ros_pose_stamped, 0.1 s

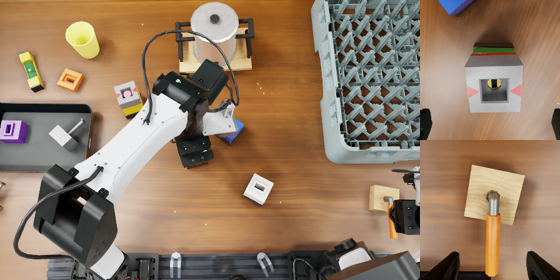R 110 -401 100, 19 0 -98, -1 -100 -1, 54. L 275 68 133, 1 -1 -100, -96 -27 -1, 92. Camera 33 24 898, 30 0 -95, -1 -100 -1
right_pose: {position: {x: 0.1102, y: -0.4013, z: 0.1002}, orientation: {x: -0.995, y: 0.004, z: -0.098, w: 0.002}}
right_gripper: {position: 0.0539}
left_pose: {position: {x: 0.2751, y: 0.0677, z: 0.1331}, orientation: {x: -0.797, y: 0.604, z: -0.005, w: 0.000}}
left_gripper: {position: 0.0921}

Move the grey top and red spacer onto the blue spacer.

right_gripper: {position: 0.0541}
left_pose: {position: {x: 0.2638, y: 0.0737, z: 0.0864}, orientation: {x: -0.805, y: 0.593, z: 0.021, w: -0.002}}
left_gripper: {position: 0.0926}
